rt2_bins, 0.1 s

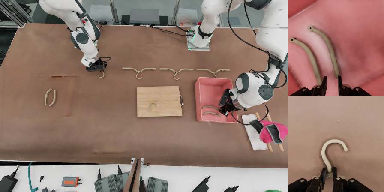R 308 -329 17, 0 0 -100, 17 -98 0, 17. L 638 592 45, 0 0 -100, -85 53 0, 25. Camera 839 27 932, -32 0 -95, -1 100 0

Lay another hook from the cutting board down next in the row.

0 128 128 128 128 128 128 254 128 128 128 128 128 128 183
